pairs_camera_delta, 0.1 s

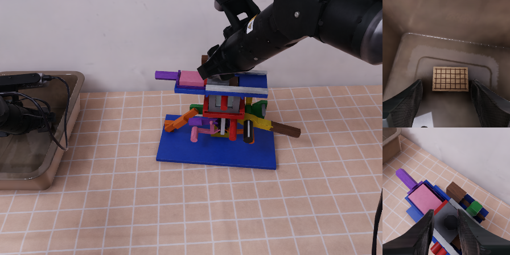R 46 -106 547, -37 13 92, 79 -48 39, 26. L -367 -7 741, -6 12 99, 99 -12 7, 61. Camera 543, -3 -68 -73

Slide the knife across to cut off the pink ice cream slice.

R: position x=+36 y=+6 z=-31 rotation rx=-3.5 ry=-0.4 rz=+2.4 grip=-1 | L: position x=+2 y=-7 z=+1 rotation rx=+1.3 ry=+0.0 rz=+0.1 grip=-1
